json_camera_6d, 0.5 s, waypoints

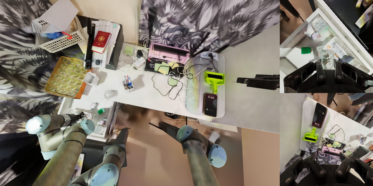R 446 -61 345, -15 -28 95, -98 15 -11, 88. L -466 199 661, -7 20 98, -82 54 -17, 42. Camera 720, 7 -20 -98
{"right": {"position": [0.446, -0.061, 0.345], "rotation": [0.108, 0.948, 0.300, -0.983, 0.146, -0.107], "gripper": 0.088}, "left": {"position": [-0.466, 0.199, 0.661], "rotation": [0.562, 0.817, -0.125, -0.824, 0.541, -0.168], "gripper": 0.042}}

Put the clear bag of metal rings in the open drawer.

{"right": {"position": [0.446, -0.061, 0.344], "rotation": [0.108, 0.948, 0.300, -0.983, 0.146, -0.107], "gripper": 0.088}, "left": {"position": [-0.506, 0.238, 0.685], "rotation": [0.550, 0.825, -0.131, -0.833, 0.528, -0.167], "gripper": 0.002}}
